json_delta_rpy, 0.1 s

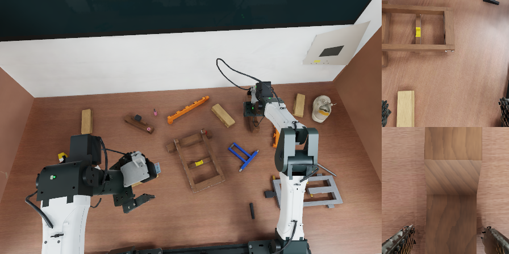R 592 -287 23, 49 -3 -87, -6 -100 0, 55. L 209 163 288, 16 -59 -79, -96 -28 1, 91. Camera 57 43 865, 48 -3 -88, -7 -100 -1

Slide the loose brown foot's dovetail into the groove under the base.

{"right": {"grip": 0.59}}
